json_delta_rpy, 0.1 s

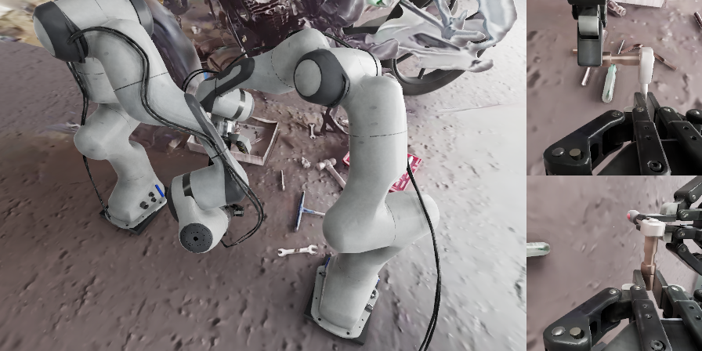R 54 100 145, -78 -27 -56, -52 -21 83, 15. L 30 38 122, 70 25 -67, 34 -94 0, 7. Camera -437 -309 898, 61 29 -74, 43 -90 1

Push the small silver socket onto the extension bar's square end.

{"right": {"position": {"x": -0.9, "y": 1.6, "z": 0.0}, "grip": 0.05}, "left": {"grip": 0.00}}
